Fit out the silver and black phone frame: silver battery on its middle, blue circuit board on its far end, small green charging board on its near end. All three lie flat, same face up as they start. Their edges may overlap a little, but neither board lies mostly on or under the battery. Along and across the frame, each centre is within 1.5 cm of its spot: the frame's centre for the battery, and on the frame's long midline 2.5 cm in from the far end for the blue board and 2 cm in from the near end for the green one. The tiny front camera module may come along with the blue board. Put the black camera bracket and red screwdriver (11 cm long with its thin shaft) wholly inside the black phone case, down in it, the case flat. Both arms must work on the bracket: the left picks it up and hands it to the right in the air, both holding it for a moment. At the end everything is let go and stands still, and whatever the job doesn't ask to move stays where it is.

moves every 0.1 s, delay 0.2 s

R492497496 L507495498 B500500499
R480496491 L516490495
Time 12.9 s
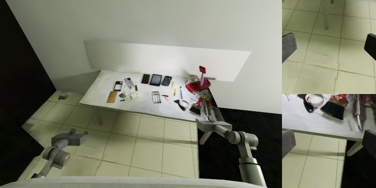C543 R615695389503565576600500497094e614656251 L397712374500568573600502499094e392659237 E500543

R465490483501499500500 L530481492502500499500
R452486476502499501500 L542474489503500499500
R443484472502498501500 L550469486503500499500
R440483470502498500500 L554467485504500500500
R438482469502499501500 L555466484504500500500
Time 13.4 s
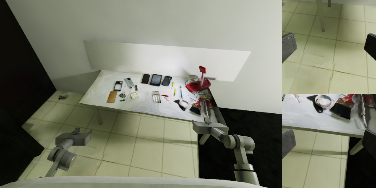C543 R603690382504564577600499496094e606658244 L410703370499566575600502499094e402659233 E500543

R438481469502499501500 L555466484503500499500e527497488
R439480469502499501500 L554466485503500499500e518498492
R440480469502498501500 L551466485503501500500
R446483473 L548469486503500499500
R452485476502499501500 L542473488503500499500e516497497
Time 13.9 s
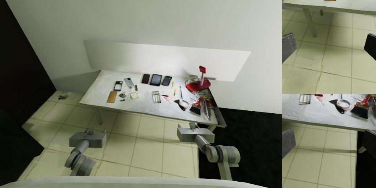C543 R574679367503560580600499497094e585657231 L438685363499561579600502499094e420658227 E500543

R460486480e484495484 L534478490e500501504
R466489483e493498491 L526482492502501500500
R477492490 L518487495
R483495493 L513493496e490504510
R489497496e503501499 L507497498e485505511
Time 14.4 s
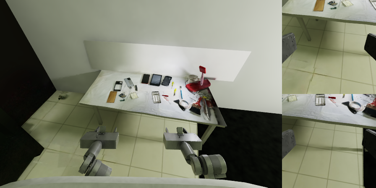C543 R554673357502559581600499498094e574655222 L456672358500558582600502498094e429657226 E500543

R493499498e506502501 L501498500
R495499499
R495499499
R495499499
R495499499
